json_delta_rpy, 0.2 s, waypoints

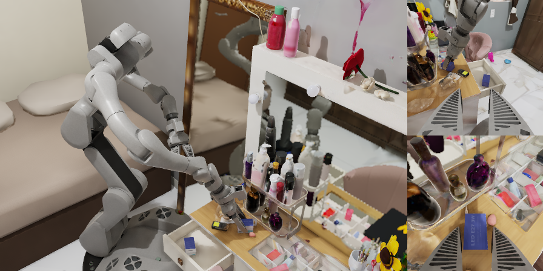R 604 -108 154, 47 17 -87, 35 -94 0, 67. L 278 15 306, 53 -63 -57, -76 -65 0, 61. Camera 904 -1463 1579, -28 78 -56, 94 34 0

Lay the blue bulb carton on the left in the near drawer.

{"right": {"position": {"x": 2.1, "y": 1.9, "z": -5.0}, "grip": 0.57}, "left": {"position": {"x": 0.3, "y": 0.0, "z": 0.0}, "rotation": {"roll": 0.1, "pitch": 0.0, "yaw": 0.0}, "grip": 0.52}}
